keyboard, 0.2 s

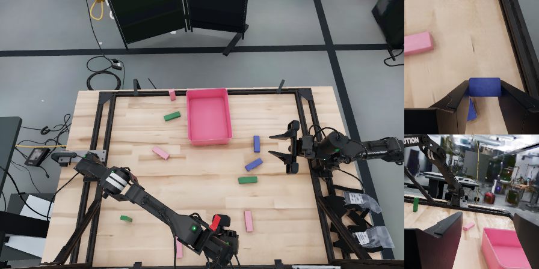R 231 825 342, -99 -9 10, 12 -17 98, 46. L 80 972 23, 55 83 -10, -17 -1 -98, 23. Camera 1036, -1 91 42, 100 1 0

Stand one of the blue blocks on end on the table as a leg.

R> a5 f6 w2 i5 e1 l6 x1 L> r15 w2 x9
